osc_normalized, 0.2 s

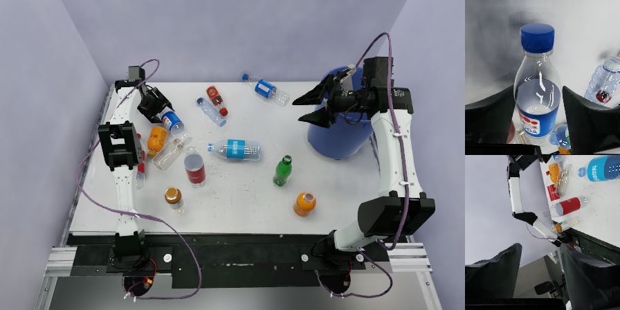R 320 -173 357, 42 79 -45, -23 -39 -89, 55. L 561 283 34, 38 -25 -89, 56 -70 44, 61. Camera -174 15 951, 51 0 -86, -1 -100 0

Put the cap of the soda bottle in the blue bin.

[0.000, 0.000, 0.000, 0.000, 0.000, 0.000, -0.20, 0.001, -0.019, 0.100, -0.064, -0.055, 0.000, 0.54]
